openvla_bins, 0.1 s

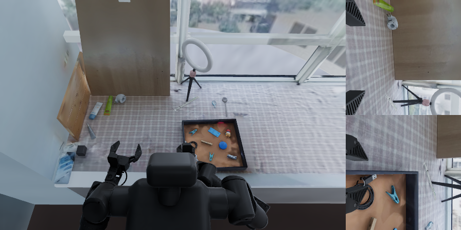R 74 196 1263, -5 -33 94, 100 -3 4, 48. L -240 149 1174, 16 -66 73, 99 15 -9, 108. Camera 1215, 2 -53 -85

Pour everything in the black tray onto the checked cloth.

129 130 131 128 128 128 66 128 128 128 128 128 128 255
